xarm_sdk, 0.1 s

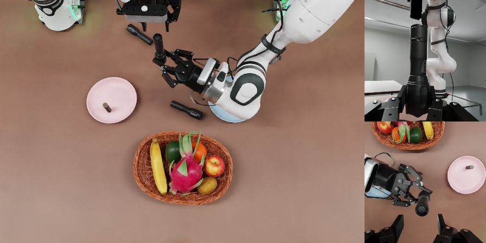R 365 -48 417, 0 0 -100, -4 -100 0, 57. L 365 -52 273, -44 -85 29, -89 46 0, 38. Camera 856 33 1050, -33 -2 -94, 0 100 -2
right.set_servo_cartesian([364.8, -47.9, 416.7, -179.9, 0.0, -2.1])
right.set_gripper_position(547)
left.set_servo_cartesian([365.2, -51.5, 272.5, 0.3, -72.9, 62.6])
left.set_gripper_position(363)

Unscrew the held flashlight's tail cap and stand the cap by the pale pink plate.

right.set_servo_cartesian([365.5, -47.8, 408.0, -180.2, 0.7, -2.1])
right.set_gripper_position(553)
left.set_servo_cartesian([362.8, -51.0, 272.7, -0.3, -73.7, 62.9])
left.set_gripper_position(0)
